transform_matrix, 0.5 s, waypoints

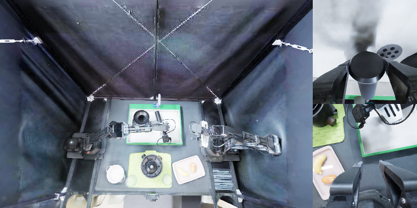R 37 -241 265, 8 53 -84, 99 -16 -1, 26. L 162 -54 45, 29 6 -96, -27 96 -2, 50. Camera -172 7 1141, 44 -2 -90, 1 -100 3
right matrix: 0.142 0.986 0.082 0.037 0.830 -0.164 0.533 -0.241 0.539 -0.008 -0.842 0.265; gripper: 0.026
left matrix: -0.919 -0.268 0.288 0.162 -0.262 0.963 0.059 -0.054 -0.293 -0.021 -0.956 0.045; gripper: 0.050

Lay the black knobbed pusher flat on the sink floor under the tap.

right matrix: 0.141 0.987 0.082 0.036 0.830 -0.163 0.533 -0.241 0.539 -0.007 -0.842 0.265
left matrix: -0.919 -0.268 0.288 0.160 -0.254 0.963 0.085 -0.048 -0.300 0.005 -0.954 0.027; gripper: 0.008
